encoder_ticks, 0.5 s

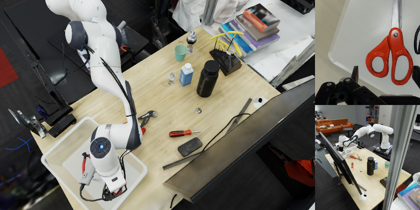R joints -13 72 -33 -58 39 137 -76, 688 -459 26, 17 -19 -97, -45 86 -24, 85. Camera 900 -415 1029, -31 34 -89, 75 67 0
1895,2872,1669,1383,2490,3606,1184,85

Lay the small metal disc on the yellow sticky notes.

2037,2705,1552,1241,2442,3464,1401,47
